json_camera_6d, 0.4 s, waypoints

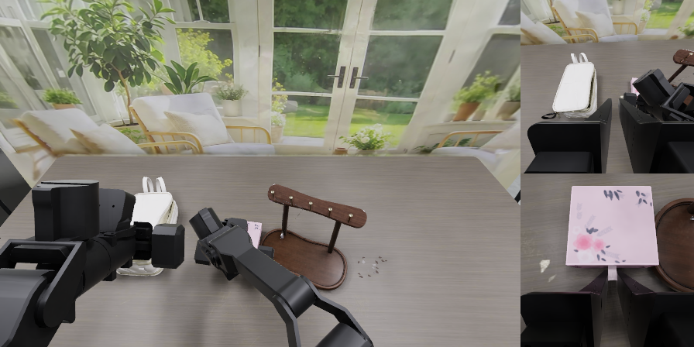R -56 217 738, 8 28 96, 99 11 -12, 9. L -204 100 489, 5 -7 100, 100 4 -5, 8. Camera 681, 0 -73 -68
{"right": {"position": [-0.056, 0.217, 0.738], "rotation": [0.138, -0.953, 0.269, 0.987, 0.109, -0.119], "gripper": 0.009}, "left": {"position": [-0.204, 0.100, 0.489], "rotation": [0.040, -0.997, -0.070, 0.998, 0.044, -0.052], "gripper": 0.008}}

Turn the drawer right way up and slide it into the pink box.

{"right": {"position": [-0.051, 0.218, 0.738], "rotation": [0.144, -0.953, 0.269, 0.986, 0.115, -0.120], "gripper": 0.007}, "left": {"position": [-0.204, 0.100, 0.489], "rotation": [0.040, -0.997, -0.070, 0.998, 0.044, -0.052], "gripper": 0.008}}
